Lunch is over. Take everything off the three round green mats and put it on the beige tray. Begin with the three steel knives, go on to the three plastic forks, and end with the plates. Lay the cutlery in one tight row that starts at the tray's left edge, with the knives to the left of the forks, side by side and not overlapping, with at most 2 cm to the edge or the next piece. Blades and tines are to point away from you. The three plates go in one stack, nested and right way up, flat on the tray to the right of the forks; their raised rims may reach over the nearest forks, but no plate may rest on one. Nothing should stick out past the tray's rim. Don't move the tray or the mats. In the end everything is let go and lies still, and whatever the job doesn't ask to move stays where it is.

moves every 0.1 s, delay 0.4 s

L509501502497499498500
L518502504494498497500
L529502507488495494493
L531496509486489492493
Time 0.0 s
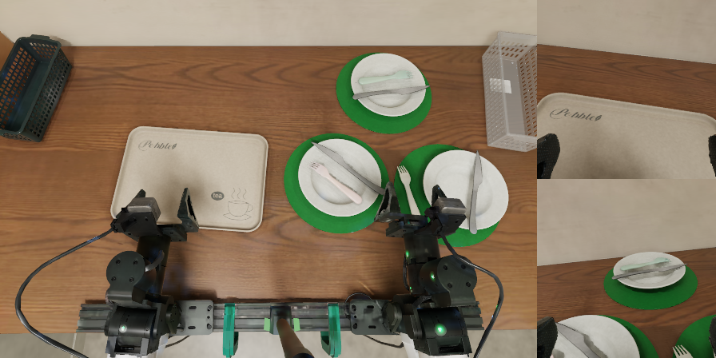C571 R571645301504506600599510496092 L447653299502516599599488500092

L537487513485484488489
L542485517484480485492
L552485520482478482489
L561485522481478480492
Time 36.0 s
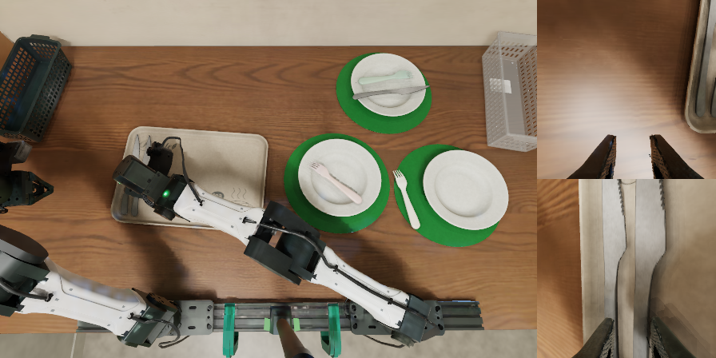C571 R416691318440570539574567495023 L376667303523593527597475501023

R534470505502501504500
R535472507500505500500
R532474508498509497500
R543479515497515495500
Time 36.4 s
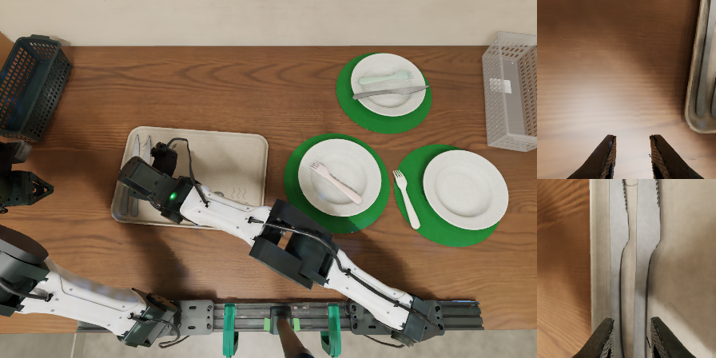C571 R421685316437567539572570496023 L376667303523593527597475501023

R557484523496521494500
R573492534495526493500
R579496542496528493500
R582501542496528492500
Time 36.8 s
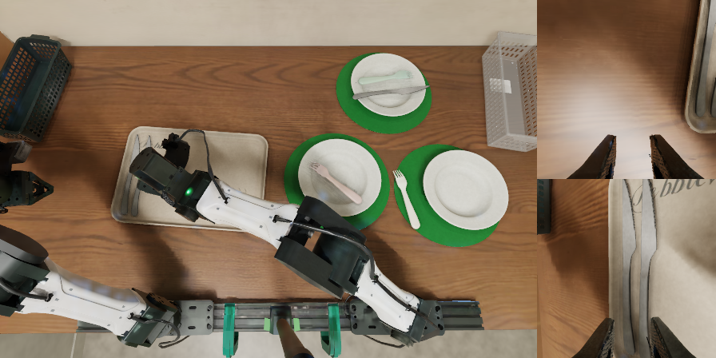C571 R432672316438567542571570494023 L376667303523593527597475501023

R581504540496527492500
R581505538496526492505
R581505538496526492505
R581504537496526492500
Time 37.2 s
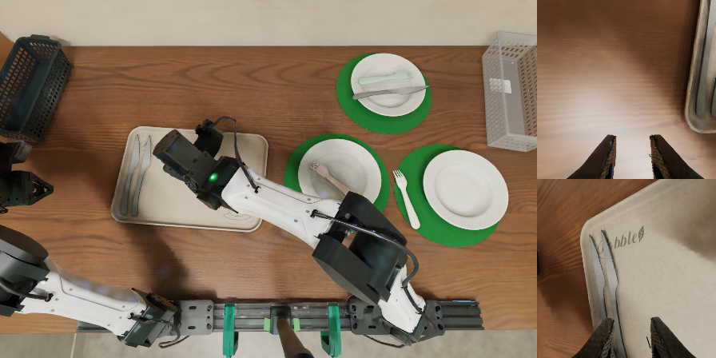C571 R452667324452572550573564476023 L376667303523593527597475501023

R581504536496525493500
R581504535496525493500
R581505534496525492500
R581505533496525492500
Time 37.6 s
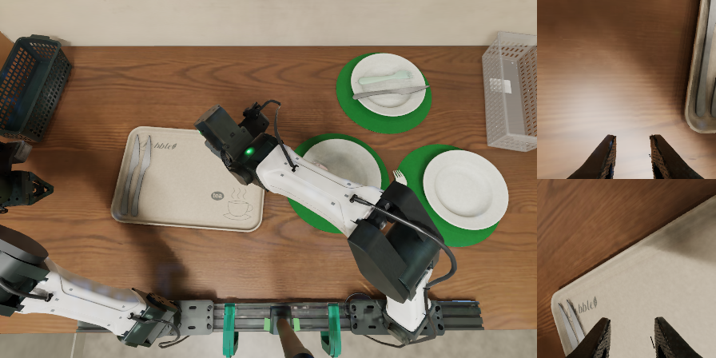C571 R480666337475579556569556453028 L376667303523593527597475501023

R579501535497525492500
R578496538498524492500
R576494542499524492500
R577502541498524492505
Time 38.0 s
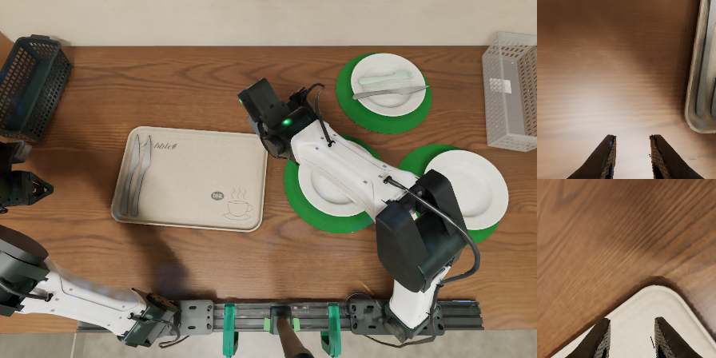C571 R503667346492583555561548437028 L376667303523593527597475501023

R578512539496524491505
R579519536494524490500
R579519536494525490500
R576522536495525490500
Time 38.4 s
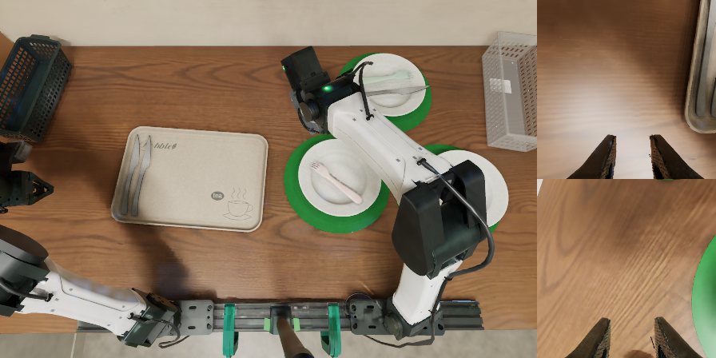C571 R531661358512584553546543422030 L376667303523593527597475501023

R574526535495525490500
R560535528495522490500
R547541522496519491500
R528535512497513493500
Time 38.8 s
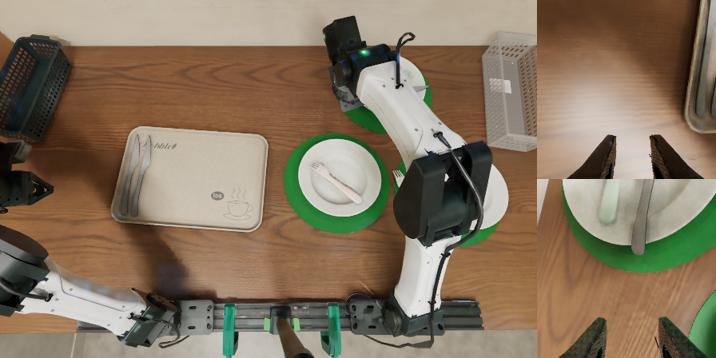C571 R556662369530585542529534411032 L376667303523593527597475501023

R516525506498509495500
R511517502499506496500
R510515503499505497500
R510517501498505497500
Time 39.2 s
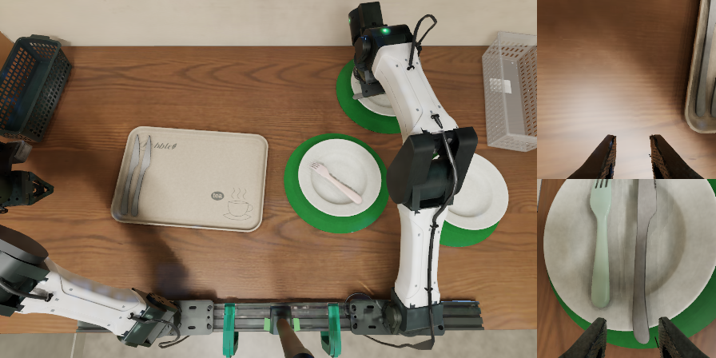C571 R570667376541585534516530406032 L376667303523593527597475501023

R510517502498505497500
R509517500498504497500
R507514499498503498500
R504507499
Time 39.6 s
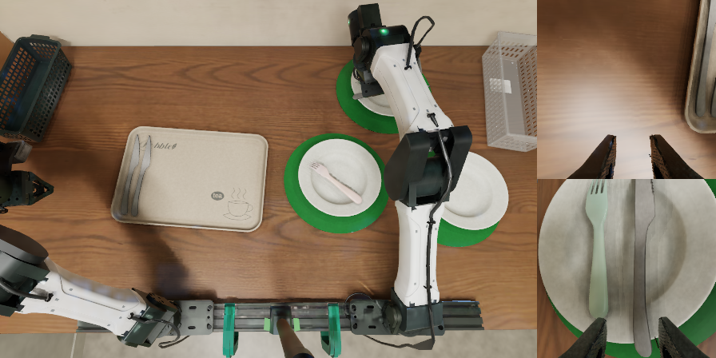C571 R571668377543584533514530406032 L376667303523593527597475501023

R501504499
R500503500
R499502500
R499502500
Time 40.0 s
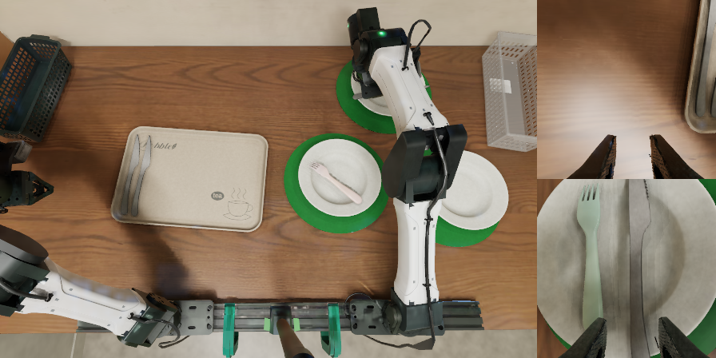C571 R573672377546583530511528405032 L376667303523593527597475501023

hold
hold
hold
R506509503
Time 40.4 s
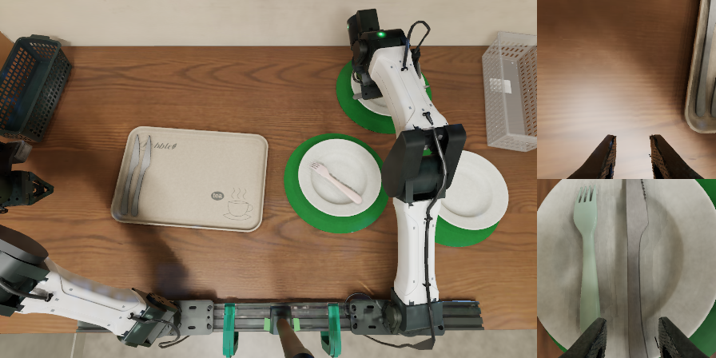C571 R573673377547583530511528405032 L376667303524593527597475501023

R513518507
R518528507
R519537504495499499500
R514535501494498500500
R508528501495497500500
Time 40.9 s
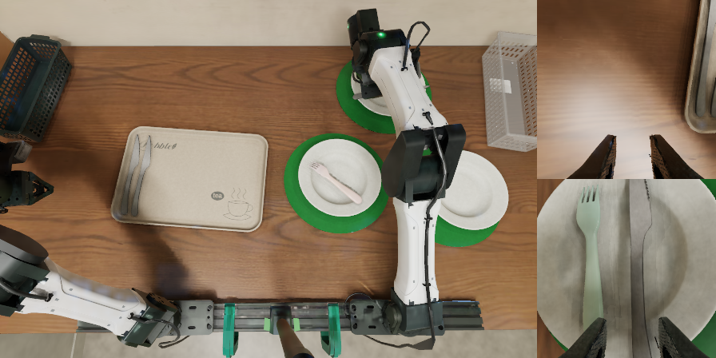C571 R574673380546582533510532406032 L376667303524593527597475501023

R504518501497497500500
R502515500497497501500
R501513498497497501500
R500512497496497501500
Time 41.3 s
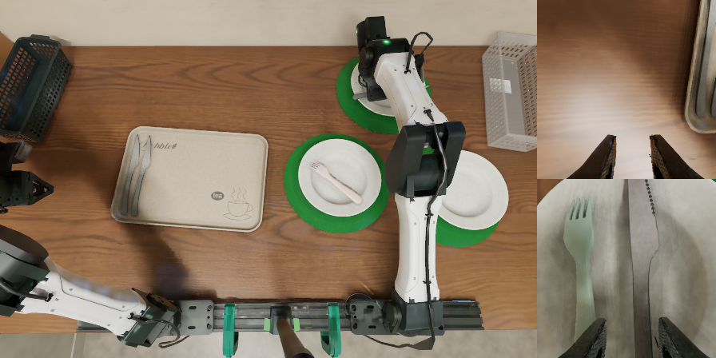C571 R581682382548582530508530405032 L376667303524593527597475501023

R499510496496497501500
R498509497497497501500
R498508497497498501500
R498508496497498501500
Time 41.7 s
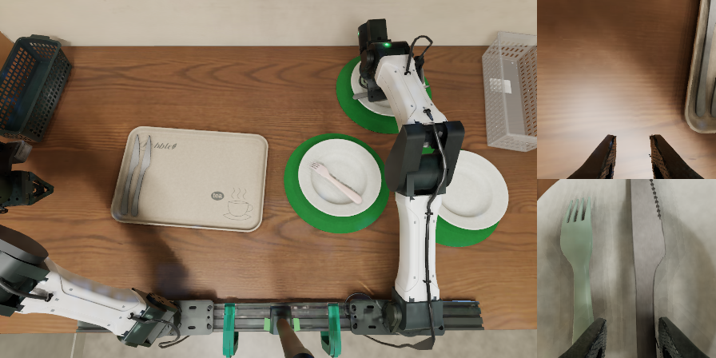C571 R582683383548582531509531405032 L376667303524593527597475501023

R498507497497498501500
R499506497497498501500
R499502499
hold
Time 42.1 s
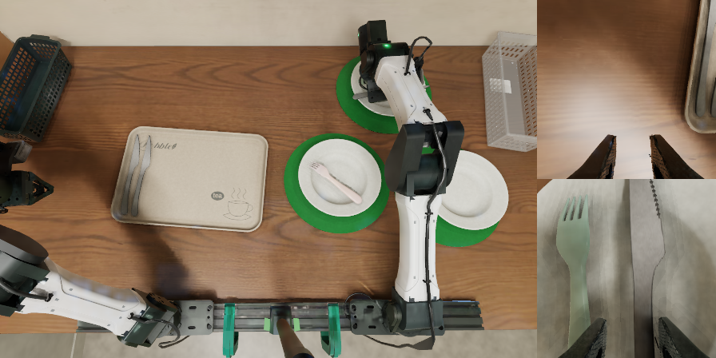C571 R581684383548582531510530405032 L376667303524593527597475501023

hold
hold
hold
R500498501
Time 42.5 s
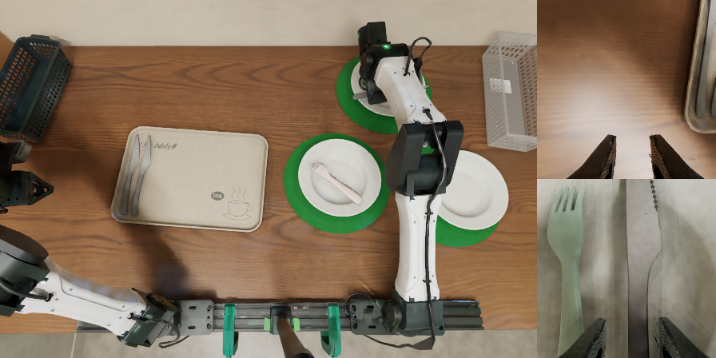C571 R581686382546584530511528405032 L376667303524593527597475501023

R500498501
R500498501
R500498501
R500497501
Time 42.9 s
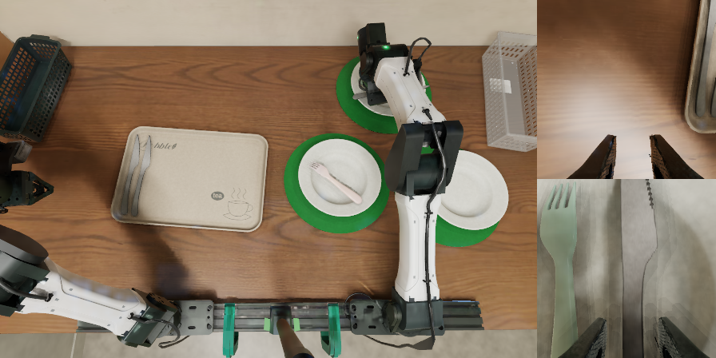C571 R581686381546584529511527404032 L376667303524593527597475501023

R500498501
R500498501
R501498501
R501498501
R500498501
R500498501
R500498501
R500498501501501500495
R500498501501500500495
R500498501501500500490
R500498500501501500490
R500498500500500500490
R500499500500500500490
R500498500501500500492
R500499500500500500493
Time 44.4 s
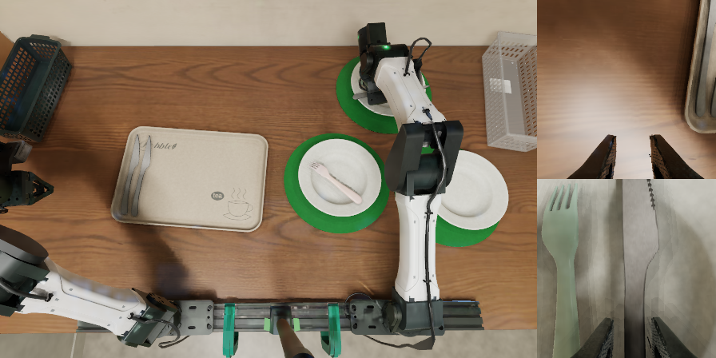C571 R581686382546584529511528405019 L376667303524593527597475501023

R500499499500501500495
R500499499500500500495
R500494500501500500505
R500491500502500500500
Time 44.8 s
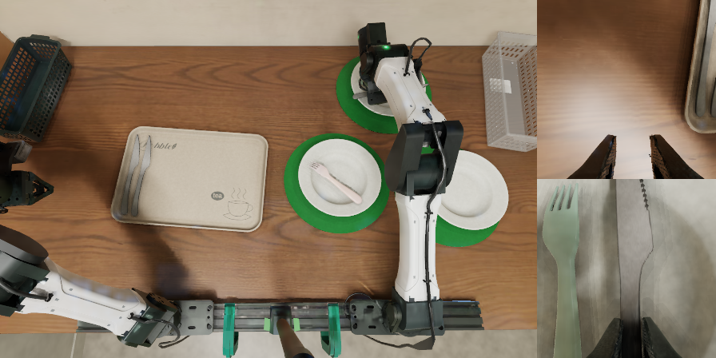C571 R581686382546584530511528405014 L376667303524593527597475501023

R500480502504500500500
R500469503506500500500
R490460498506497501500
R480451494507493501500
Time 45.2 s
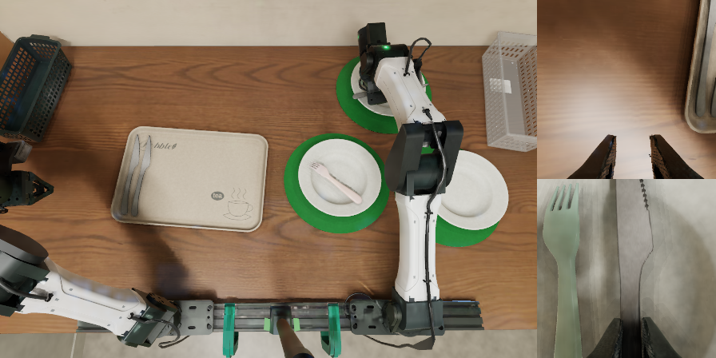C571 R581686382546584530511528405014 L376667303524593527597475501023

R458450487508488502500
R438455481507483503500
R419467473505479503500
R412477471505478503500
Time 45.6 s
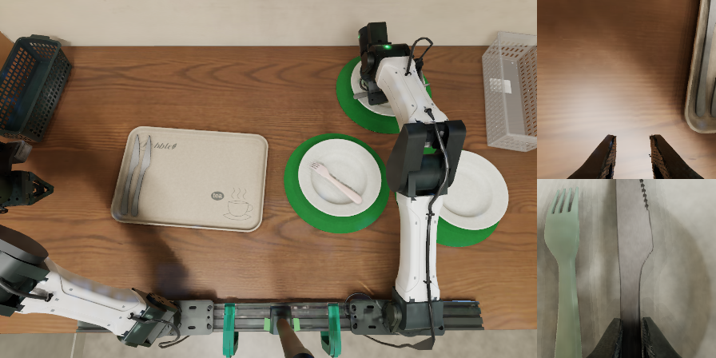C571 R581682380546583531511529405014 L376667303524593527597475501023

R415484468504478503500
R418487468504480503500
R420486468504480503500
R420485468504481504500
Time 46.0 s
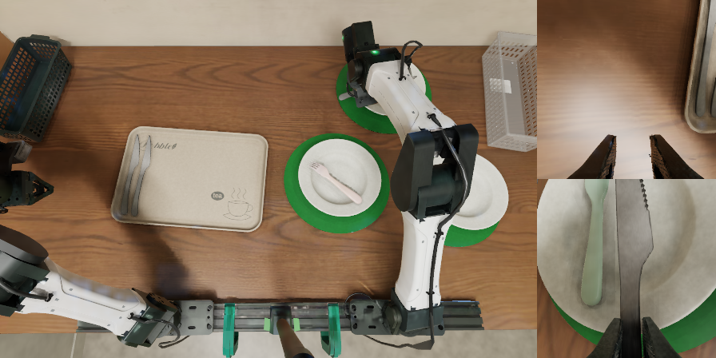C571 R564674374539582542524535410014 L376667303524593527597475501023

R419485467505481504500
R419485467505481505500
R420485466505482505500
R420486466505482505500
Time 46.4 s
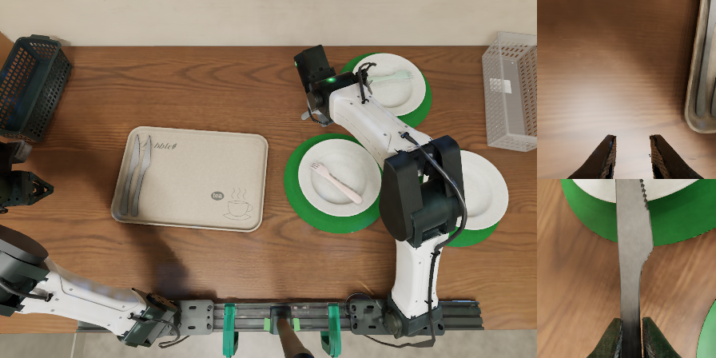C571 R537674364526582551543538418014 L376667303524593527597475501023

R421485467505483505500
R421486466505483505500
R419487468505483506500
R416487471505483506500
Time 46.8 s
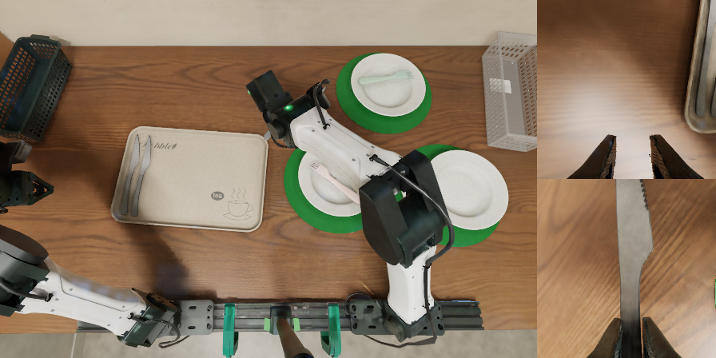C571 R511673353513581558558541430014 L376667303524593527597475501023

R415491472505482506500
R416499470503482504500
R417502468503482503500
R416500467503481503500
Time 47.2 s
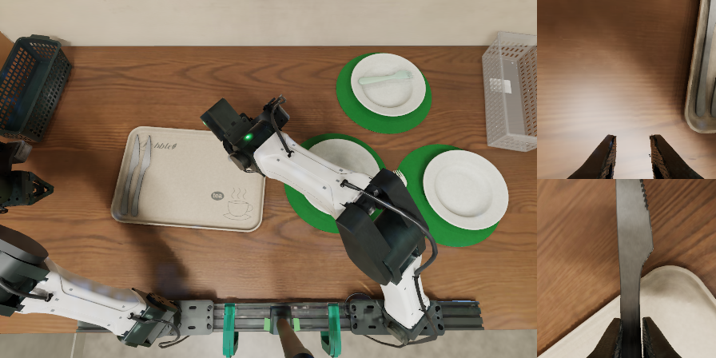C571 R482669341495578562570547446014 L376667303524593527597475501023

R417503465503479502500
R417505465503478502500
R422517469503477501500
R426528471503476501500
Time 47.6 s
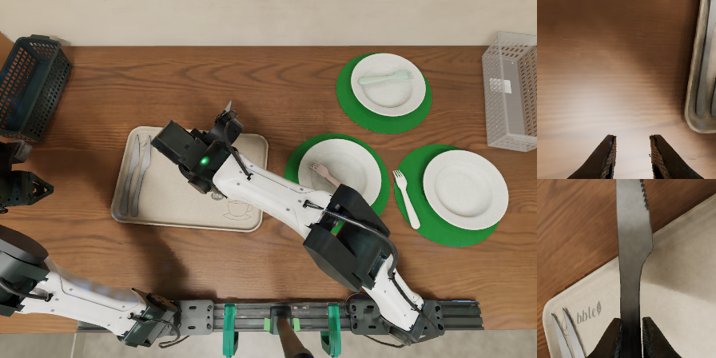C571 R456669331480575563576552461014 L376667303524593527597475501023

R446538480503479500500
R462542487502481500500
R480534491501487498500
R489526492500491497500
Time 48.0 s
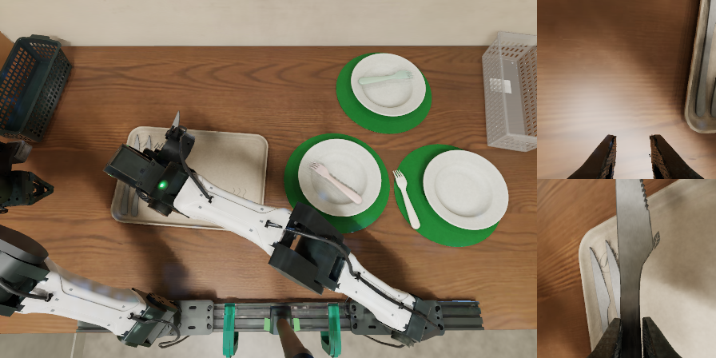C571 R434672323466572560580556477014 L376667303524593527597475501023

R494521493499494497500
R495520494499495498500
R495519495499496498500
R496518494499496498500
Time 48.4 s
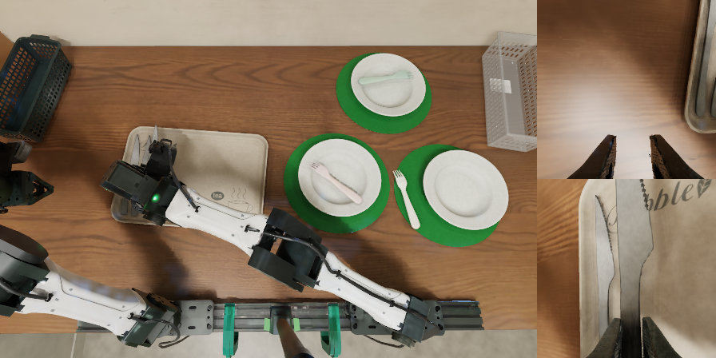C571 R424684320458572556582556490014 L376667303524593527597475501023

R497517494499497498500
R496512494500497498500
R496511495500497498500
R496511496500497498500
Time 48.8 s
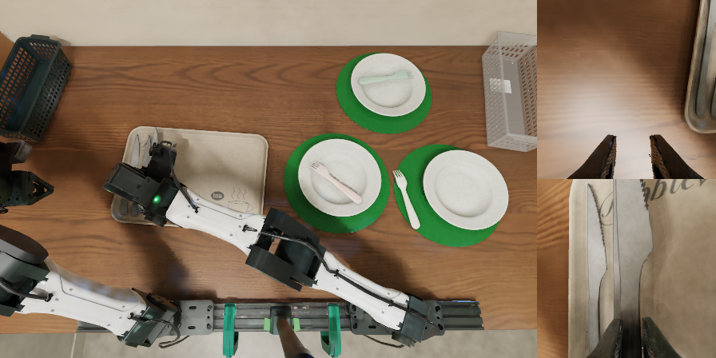C571 R423687320458572555583555491014 L376667303524593527597475501023

R496510496500497499500
R496508496
R495504496
R496502496
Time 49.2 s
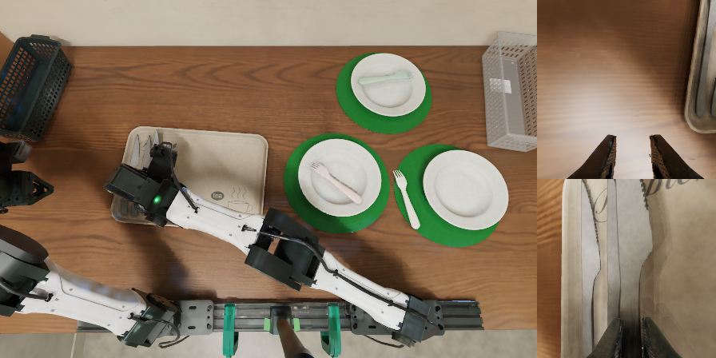C571 R423689320458573554584554491014 L376667303524593527597475501023

R497502497
R497499497
R497497497
R498497498
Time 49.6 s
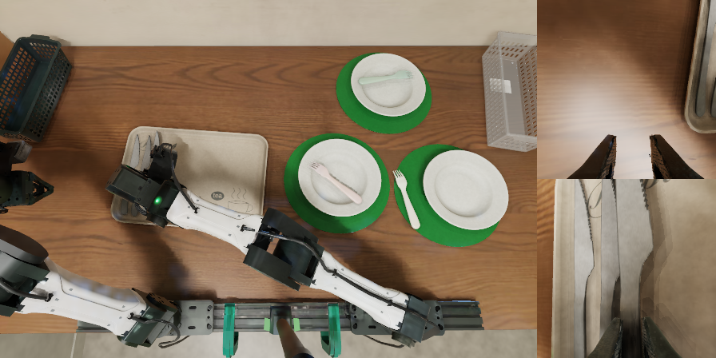C571 R423691319458574553584553493014 L376667303524593527597475501023

R499498498
R499498499
hold
hold
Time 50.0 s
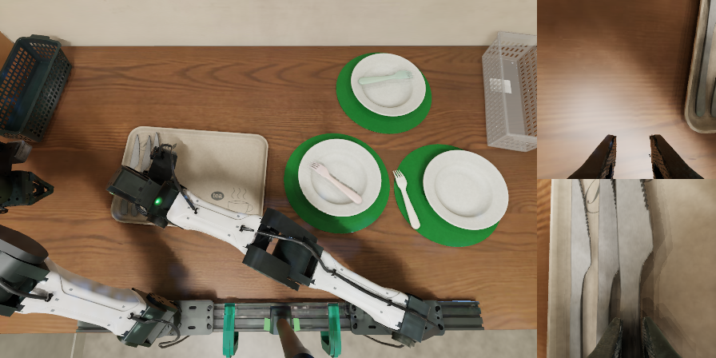C571 R423691319458574553584553493014 L376667303524593527597475501023

R500498501
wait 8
R502498500
R505499499
R505499499
R507500498
R506497498499500499514
R506497498499500499509
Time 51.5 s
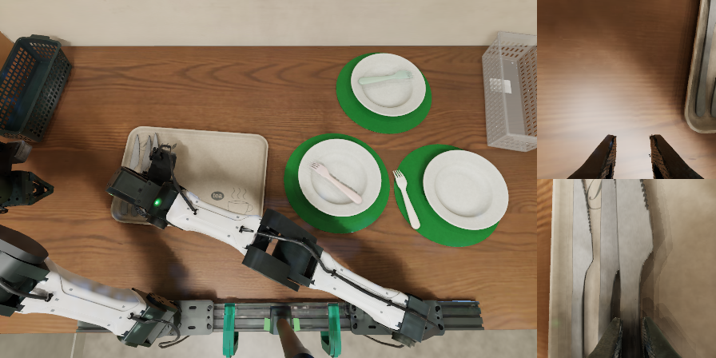C571 R422691319457573553584554494014 L376667303524593527597475501023

R507498498
R508500498
R506500499
R504499500
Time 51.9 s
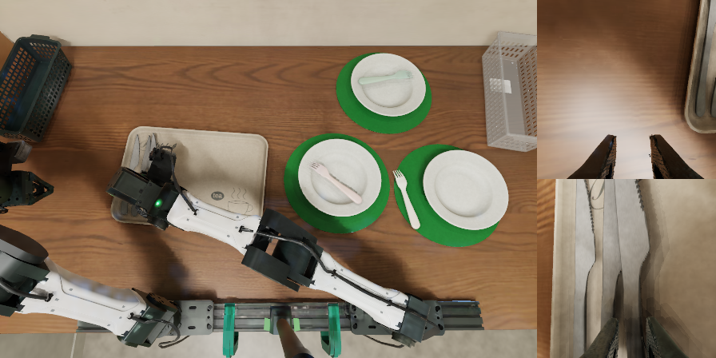C571 R422691319456572553583555494024 L376667303524593527597475501023

R502499500
R504495501
R506491501500500501500
R510483501501500503500
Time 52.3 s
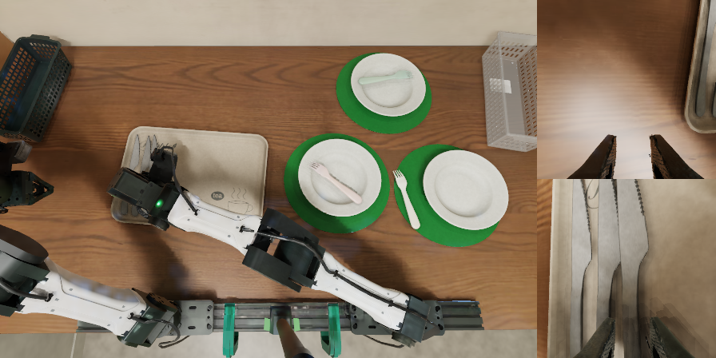C571 R423691318457573553584554494022 L376667303524593527597475501023

R511475501502500505500
R514464503503500506500
R516456506504501507500
R520454509503505506500
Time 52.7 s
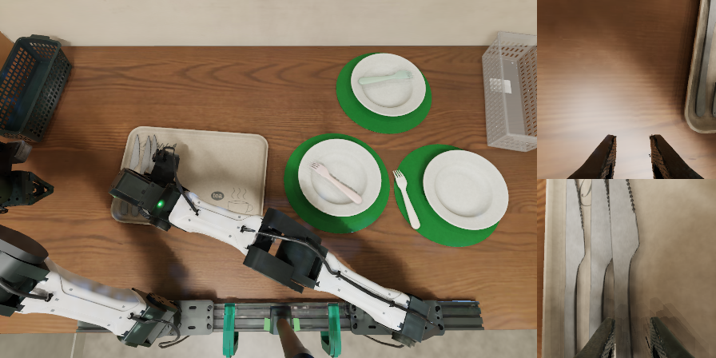C571 R425691317458574552585553494022 L376667303524593527597475501023

R523457510502509504500
R539465519500514502500
R556472528499519501500
R570479539499523501500
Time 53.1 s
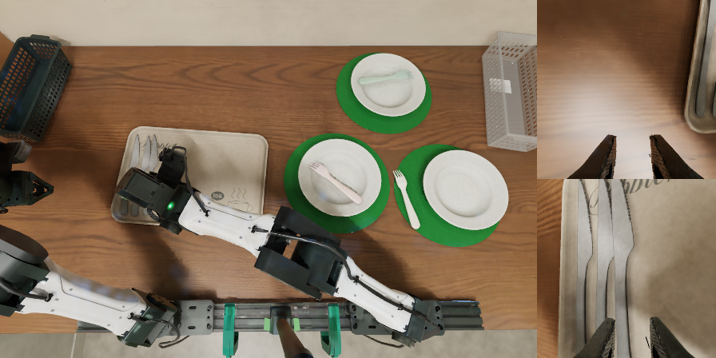C571 R431681316455571553582557494022 L376667303524593527597475501023

R576484545500524501500
R577489545500523501500
R576492543499522501500
R575493542499522501505
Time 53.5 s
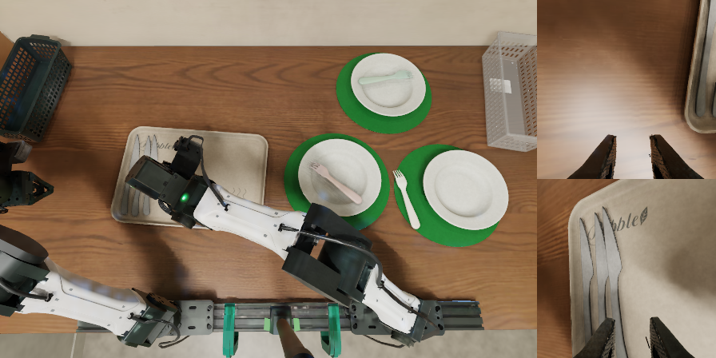C571 R444673319461573556581556485022 L376667303524593527597475501023

R574492542500521501505
R575493541500521501500
R576494540500521500500
R576495539499520500500
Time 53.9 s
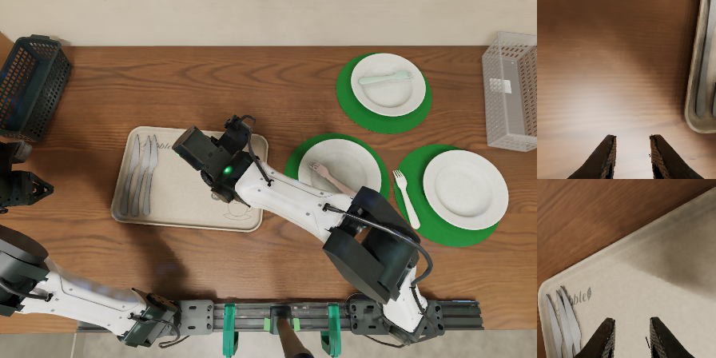C571 R473670334477575562575554462024 L376667303524593527597475501023

R576495539499520500500
R575495538499520500500
R574495537499519500500
R572493538499518500505
